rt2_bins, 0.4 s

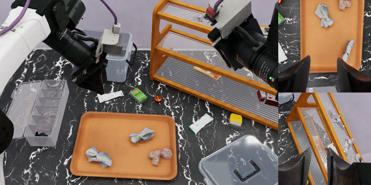R 336 -178 392, 91 36 -19, 40 -72 57, 24. L 343 93 231, -8 -68 -73, -100 4 7, 39. Camera -115 -3 734, 65 0 -76, 1 -100 0

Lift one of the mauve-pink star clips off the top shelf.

0 138 98 144 145 158 105 189 128 128 128 128 128 128 143
